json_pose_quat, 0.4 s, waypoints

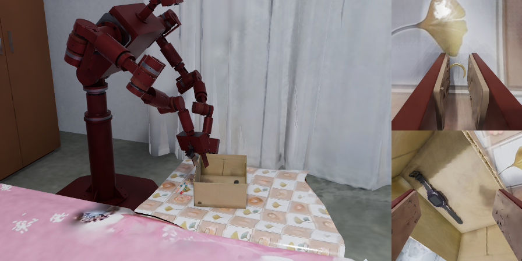R 430 -213 166, 28 11 -95, -89 41 -21, 57. L 333 80 16, 0 -44 -90, -100 0 0, 12. Camera 959 -1740 905, -32 88 -34, 94 34 0
{"right": {"position": [0.430, -0.213, 0.166], "rotation": [0.151, -0.541, 0.827, -0.031], "gripper": 0.057}, "left": {"position": [0.333, 0.080, 0.016], "rotation": [0.160, 0.690, -0.688, 0.157], "gripper": 0.012}}

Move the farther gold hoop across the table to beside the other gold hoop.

{"right": {"rotation": [0.151, -0.542, 0.826, -0.031], "gripper": 0.056}, "left": {"position": [0.333, 0.076, 0.016], "rotation": [0.161, 0.688, -0.690, 0.160]}}
